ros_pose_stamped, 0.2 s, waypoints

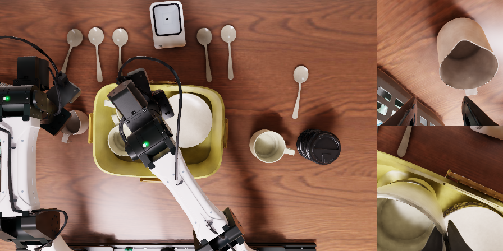R 463 36 159, 32 8 -94, 39 -92 5, 7. L 415 289 121, -20 14 -97, -59 -81 1, 37. Camera 458 -52 1018, -7 -1 -100, 1 -100 1
right_pose: {position: {x: 0.4626, y: 0.0360, z: 0.1589}, orientation: {x: -0.965, y: -0.201, z: -0.166, w: 0.009}}
right_gripper: {position: 0.0067}
left_pose: {position: {x: 0.4145, y: 0.2885, z: 0.1213}, orientation: {x: -0.944, y: 0.306, z: 0.116, w: 0.035}}
left_gripper: {position: 0.0375}

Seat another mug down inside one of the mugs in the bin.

right_pose: {position: {x: 0.4616, y: 0.0428, z: 0.1589}, orientation: {x: -0.963, y: -0.208, z: -0.169, w: 0.015}}
right_gripper: {position: 0.0000}
left_pose: {position: {x: 0.4145, y: 0.2885, z: 0.1215}, orientation: {x: -0.944, y: 0.306, z: 0.116, w: 0.035}}
left_gripper: {position: 0.0372}
